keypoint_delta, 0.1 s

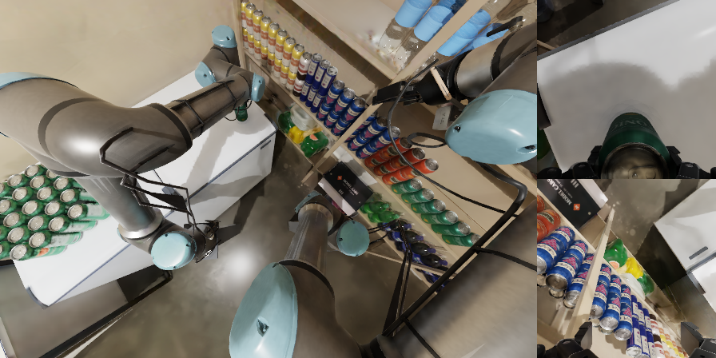R 345 340 318, -4 88 47, -100 -3 -4, 88. L -133 659 567, 0 100 0, -95 0 -32, 63. Camera 757, 2 97 26, 100 -2 0

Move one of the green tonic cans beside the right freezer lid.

L499503499538500513462500487
